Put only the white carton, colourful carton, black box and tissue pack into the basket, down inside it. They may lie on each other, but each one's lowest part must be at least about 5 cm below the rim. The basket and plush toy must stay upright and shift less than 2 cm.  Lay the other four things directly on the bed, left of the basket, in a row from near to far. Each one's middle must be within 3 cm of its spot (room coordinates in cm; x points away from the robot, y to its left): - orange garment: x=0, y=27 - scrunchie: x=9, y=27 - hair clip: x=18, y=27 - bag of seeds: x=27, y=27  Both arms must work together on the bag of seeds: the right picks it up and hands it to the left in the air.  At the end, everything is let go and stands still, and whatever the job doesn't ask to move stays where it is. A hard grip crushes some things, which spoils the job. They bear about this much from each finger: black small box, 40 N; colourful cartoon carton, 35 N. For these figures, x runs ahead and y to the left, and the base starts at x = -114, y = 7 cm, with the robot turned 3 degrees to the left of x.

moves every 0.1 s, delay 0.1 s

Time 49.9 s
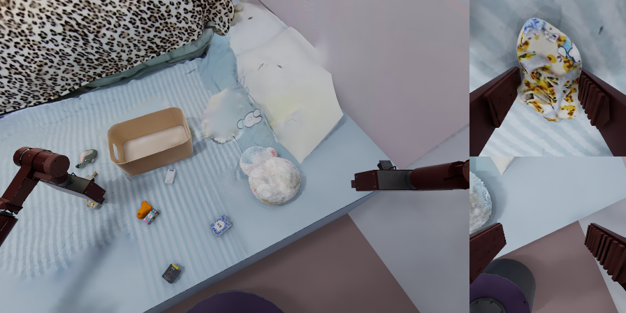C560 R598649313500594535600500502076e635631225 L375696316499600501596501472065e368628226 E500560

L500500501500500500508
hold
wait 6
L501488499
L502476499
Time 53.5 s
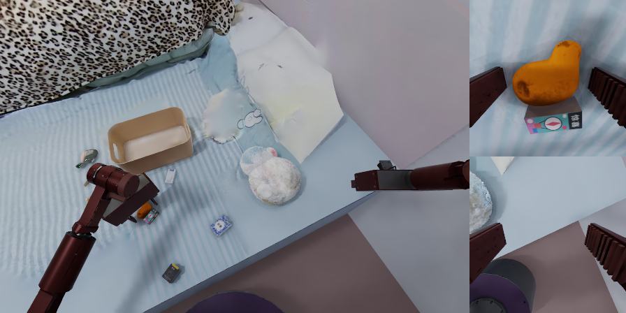C560 R598649313500594535600500502076e635631225 L423696305500600500569500573078e407640218 E500560

L500500500500500500488
L500500500500500500488
L500500500500500500488
L500500500500500500488
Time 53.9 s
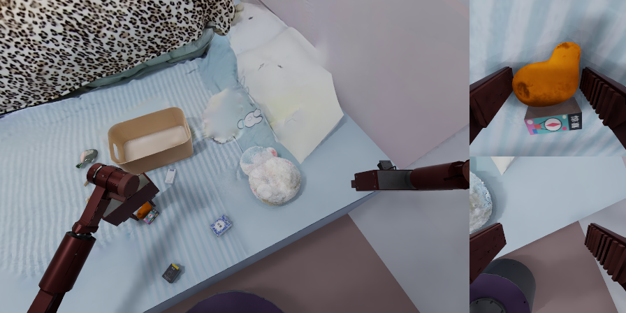C560 R598649313500594535600500502076e635631225 L423696305500600500569500572060e407640218 E500560

L500500500500500500488
L500500500500500500488
L500500500500500500488
L500500500500500500494
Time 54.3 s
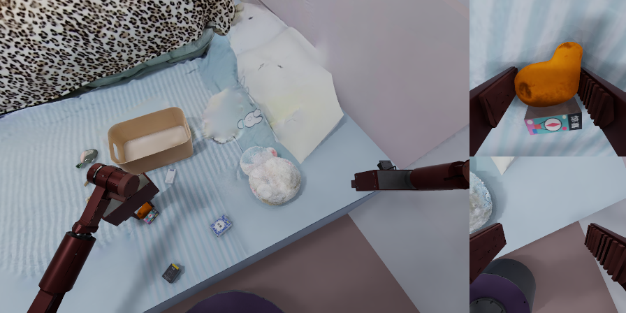C560 R598649313500594535600500502076e635631225 L423697305500600500569500572052e407640218 E500560

L500500500500500500494
L500500500500500500494
L500500500500500500504
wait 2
L499489500
L499479500
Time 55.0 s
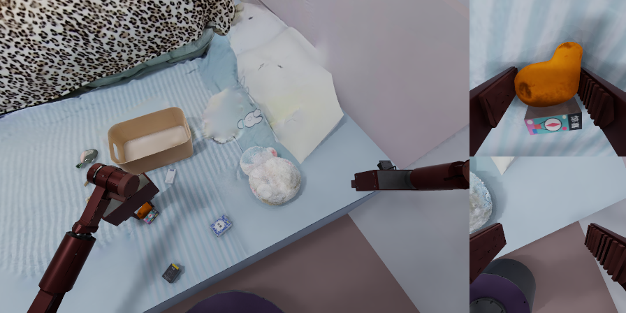C560 R598649313500594535600500502076e635631225 L423695305500600499569500572052e406640218 E500560

L484476496500504500500
L468476492500507500500
L453485489500510500500
L445493488501514500500
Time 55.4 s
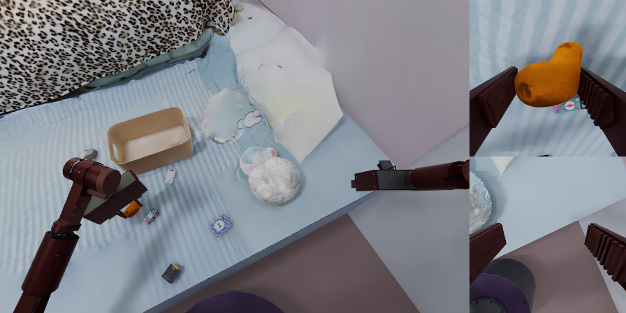C560 R598649313500594535600500501076e635631225 L411686303501600500577499564052e398639217 E500560

L443500486500514501500
L444505486500513501500
L455512489500508500500
L468518492500504500500
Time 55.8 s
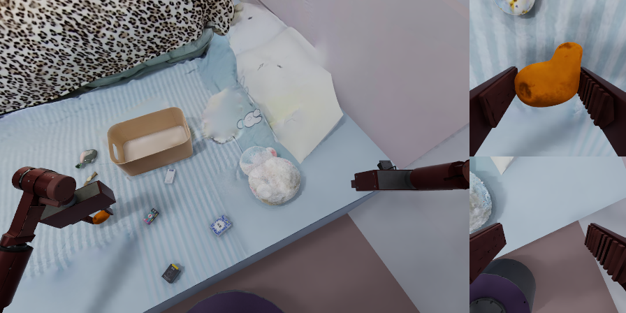C560 R598649313500594535600500502076e635631225 L387688297499600500587500550052e384637210 E500560

L484519495
L495517498
L500513499
L500509500
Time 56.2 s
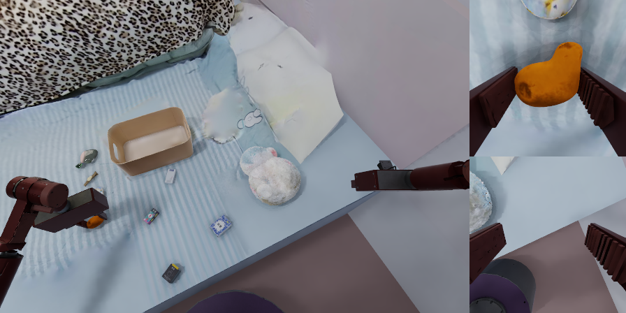C560 R598649313500594535600500502076e635631225 L384695296500600500588500548052e381637207 E500560

L500504500500500500522
L500501500500500500522
L500500500500500500507
hold
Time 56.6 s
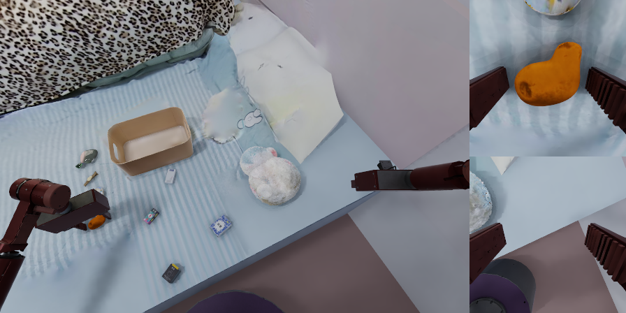C560 R598649313500594535600500502076e635631225 L384696296500600500588500548074e381637207 E500560

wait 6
L501489500
L502477500
L521474500500499500512
L540477499500498500512
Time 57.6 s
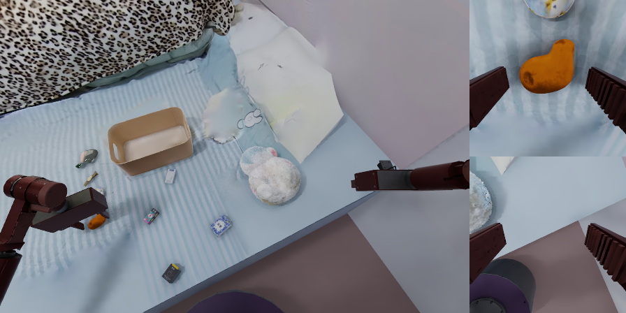C560 R598649313500594535600500502076e635631225 L386689295499600500587501549082e384637208 E500560

L554486498500498500500
L561494498500497500500
L563497499500497499500
L562499499500497499500
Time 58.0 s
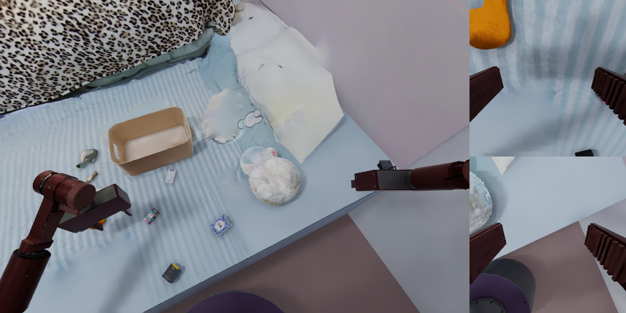C560 R598649313500594535600500502076e635631225 L412685294500600500585500552086e396639211 E500560

L564499498500496500500
L563499498500496500500
L564499498500496500500
L564499498500496500500
